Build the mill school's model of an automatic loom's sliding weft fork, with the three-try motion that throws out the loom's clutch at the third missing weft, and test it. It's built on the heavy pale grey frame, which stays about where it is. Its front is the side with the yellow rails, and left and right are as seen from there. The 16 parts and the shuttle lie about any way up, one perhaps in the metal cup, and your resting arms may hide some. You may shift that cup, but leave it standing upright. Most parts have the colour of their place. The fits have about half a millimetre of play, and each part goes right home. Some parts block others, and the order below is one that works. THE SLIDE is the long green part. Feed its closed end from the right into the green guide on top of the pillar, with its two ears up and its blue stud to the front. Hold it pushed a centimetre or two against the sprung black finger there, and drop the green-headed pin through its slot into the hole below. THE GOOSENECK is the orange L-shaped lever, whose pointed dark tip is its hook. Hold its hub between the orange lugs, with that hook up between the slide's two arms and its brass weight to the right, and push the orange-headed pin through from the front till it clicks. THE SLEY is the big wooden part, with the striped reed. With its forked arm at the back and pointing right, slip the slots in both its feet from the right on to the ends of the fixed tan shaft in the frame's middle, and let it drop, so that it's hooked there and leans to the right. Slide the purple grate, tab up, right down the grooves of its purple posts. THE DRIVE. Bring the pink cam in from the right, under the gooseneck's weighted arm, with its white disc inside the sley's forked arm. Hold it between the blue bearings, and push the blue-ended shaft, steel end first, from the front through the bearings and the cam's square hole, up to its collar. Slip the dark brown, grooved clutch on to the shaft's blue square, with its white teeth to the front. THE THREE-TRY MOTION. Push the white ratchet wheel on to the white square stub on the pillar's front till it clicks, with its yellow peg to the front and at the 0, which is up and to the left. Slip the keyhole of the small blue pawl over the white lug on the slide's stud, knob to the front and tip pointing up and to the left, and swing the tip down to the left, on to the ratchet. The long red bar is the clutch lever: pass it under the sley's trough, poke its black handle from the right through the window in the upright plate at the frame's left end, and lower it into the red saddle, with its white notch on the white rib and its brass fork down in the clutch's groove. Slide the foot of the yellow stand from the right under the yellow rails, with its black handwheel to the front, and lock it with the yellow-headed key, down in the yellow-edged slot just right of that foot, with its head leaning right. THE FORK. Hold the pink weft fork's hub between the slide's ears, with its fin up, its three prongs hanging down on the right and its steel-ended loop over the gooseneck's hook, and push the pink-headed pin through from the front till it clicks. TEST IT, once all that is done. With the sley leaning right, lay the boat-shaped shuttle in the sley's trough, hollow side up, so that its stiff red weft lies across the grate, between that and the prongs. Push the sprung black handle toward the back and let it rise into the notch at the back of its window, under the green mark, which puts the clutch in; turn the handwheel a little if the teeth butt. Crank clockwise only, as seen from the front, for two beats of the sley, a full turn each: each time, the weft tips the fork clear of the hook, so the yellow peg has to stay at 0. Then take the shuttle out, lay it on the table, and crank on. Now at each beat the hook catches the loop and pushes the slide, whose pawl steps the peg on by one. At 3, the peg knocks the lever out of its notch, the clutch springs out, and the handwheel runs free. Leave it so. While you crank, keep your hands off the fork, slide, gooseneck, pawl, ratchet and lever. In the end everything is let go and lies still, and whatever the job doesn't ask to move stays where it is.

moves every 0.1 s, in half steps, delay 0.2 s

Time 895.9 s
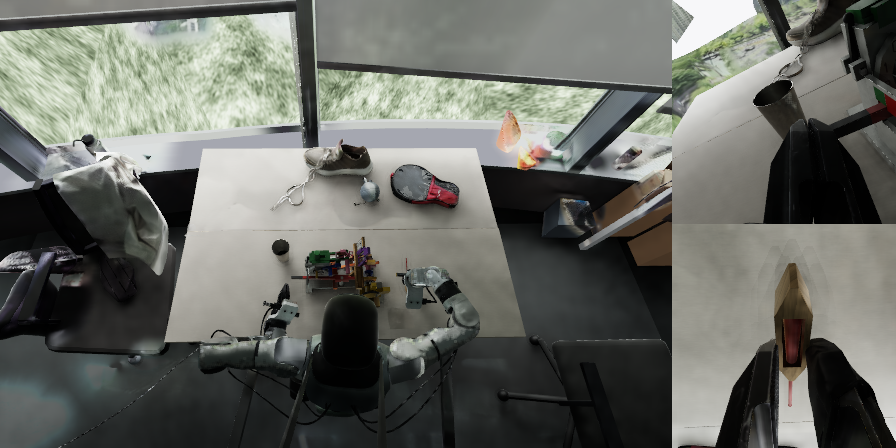C563 R567782340498596527400497504015e587720295 L469758329514508599587546484000e432725275

R502504500
hold
hold
hold
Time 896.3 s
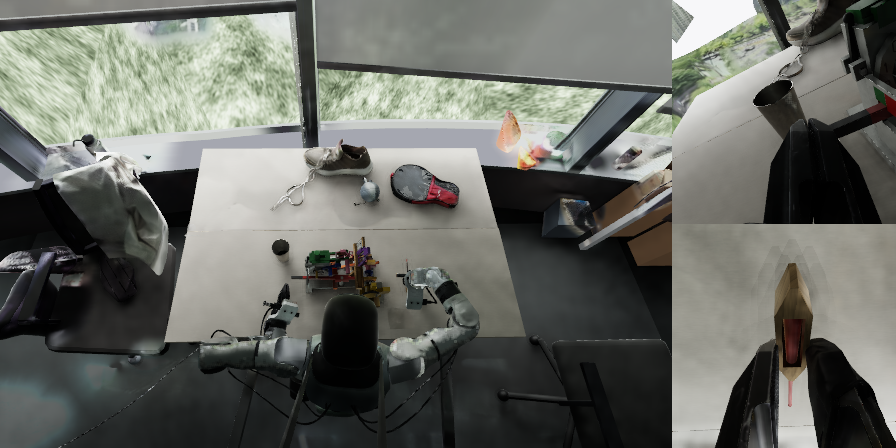C563 R568783340499596526400497504015e587721295 L469758329514508599587546484000e432725275

hold
R500504500
R502510500500502498490
R502512500
R502512502
R502510502
